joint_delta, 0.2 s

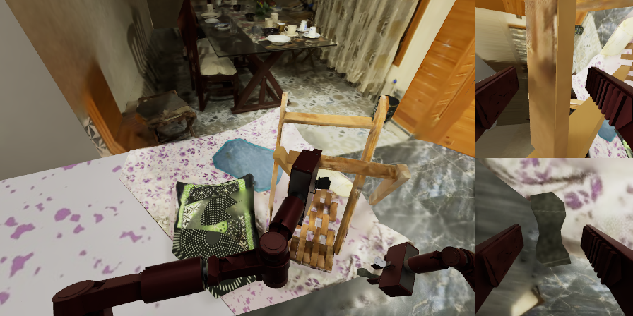R joints 138 -57 -98 -61 50 74 -67, 546 -484 29, 18 23 -96, 81 -59 0, 54. L joints 13 104 -9 -71 29 51 6, 688 -204 471, 85 -50 -17, -20 0 -98, 63. Base. Camera 257 2 921, 71 1 -70, 0 -100 -2

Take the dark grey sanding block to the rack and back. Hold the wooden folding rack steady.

R500499500502500498499492 L488496510500489505493493
